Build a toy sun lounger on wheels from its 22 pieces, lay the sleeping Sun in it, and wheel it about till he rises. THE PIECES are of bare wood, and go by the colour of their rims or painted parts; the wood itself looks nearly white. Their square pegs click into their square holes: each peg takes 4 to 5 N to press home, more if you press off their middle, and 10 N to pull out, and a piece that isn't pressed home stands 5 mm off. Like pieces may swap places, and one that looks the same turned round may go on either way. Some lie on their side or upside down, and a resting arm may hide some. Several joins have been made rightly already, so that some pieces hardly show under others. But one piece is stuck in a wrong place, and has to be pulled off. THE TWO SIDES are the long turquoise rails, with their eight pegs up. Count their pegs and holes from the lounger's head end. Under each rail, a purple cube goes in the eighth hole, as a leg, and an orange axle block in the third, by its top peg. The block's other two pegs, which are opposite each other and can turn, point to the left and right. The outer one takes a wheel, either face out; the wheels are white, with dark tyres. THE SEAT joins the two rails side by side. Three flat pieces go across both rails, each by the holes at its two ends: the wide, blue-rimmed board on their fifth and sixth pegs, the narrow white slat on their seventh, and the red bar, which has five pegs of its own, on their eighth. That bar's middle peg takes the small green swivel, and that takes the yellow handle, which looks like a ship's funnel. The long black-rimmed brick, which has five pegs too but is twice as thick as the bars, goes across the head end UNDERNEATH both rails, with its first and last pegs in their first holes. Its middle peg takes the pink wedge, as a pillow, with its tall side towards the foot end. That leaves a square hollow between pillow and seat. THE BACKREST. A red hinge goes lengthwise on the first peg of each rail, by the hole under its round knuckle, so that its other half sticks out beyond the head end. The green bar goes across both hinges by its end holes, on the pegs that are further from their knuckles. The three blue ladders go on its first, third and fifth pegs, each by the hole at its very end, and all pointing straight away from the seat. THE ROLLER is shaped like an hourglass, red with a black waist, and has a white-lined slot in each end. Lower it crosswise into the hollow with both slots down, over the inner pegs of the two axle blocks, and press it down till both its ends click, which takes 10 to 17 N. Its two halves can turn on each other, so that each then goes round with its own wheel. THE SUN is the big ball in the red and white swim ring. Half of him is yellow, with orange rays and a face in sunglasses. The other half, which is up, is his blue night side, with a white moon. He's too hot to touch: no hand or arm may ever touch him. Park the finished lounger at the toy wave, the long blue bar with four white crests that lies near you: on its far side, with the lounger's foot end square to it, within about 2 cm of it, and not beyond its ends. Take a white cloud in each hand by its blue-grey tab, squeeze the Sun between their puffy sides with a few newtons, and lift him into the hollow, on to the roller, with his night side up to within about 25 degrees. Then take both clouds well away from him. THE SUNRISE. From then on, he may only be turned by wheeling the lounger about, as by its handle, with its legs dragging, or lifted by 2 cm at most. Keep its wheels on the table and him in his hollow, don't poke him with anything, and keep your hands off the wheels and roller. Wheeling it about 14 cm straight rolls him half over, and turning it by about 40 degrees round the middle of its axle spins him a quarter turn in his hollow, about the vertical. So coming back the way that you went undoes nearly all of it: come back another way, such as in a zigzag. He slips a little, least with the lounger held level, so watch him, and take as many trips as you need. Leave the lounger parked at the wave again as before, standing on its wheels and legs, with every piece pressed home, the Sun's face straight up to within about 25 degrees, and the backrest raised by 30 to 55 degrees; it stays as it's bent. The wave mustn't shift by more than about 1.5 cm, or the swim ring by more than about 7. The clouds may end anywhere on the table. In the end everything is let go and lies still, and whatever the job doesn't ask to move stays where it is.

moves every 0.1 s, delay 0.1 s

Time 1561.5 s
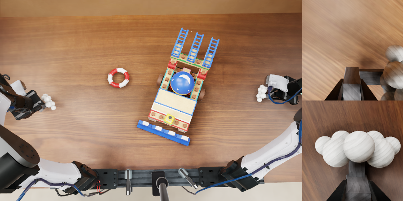C572 R629696321481598506534501594024 L386688307489598518580498561016

L503521487494499499490
L504522487494499499490
L504523487494499499490
L504524486493499499490
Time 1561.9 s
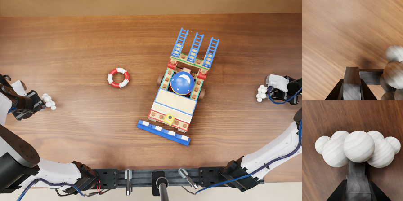C572 R629696321481598506534501594024 L385689308488598519580498561016

L504522487493499498490
L504521487493499498490
L504521487493499498490
L504521487493499498490
L504521487493499498490
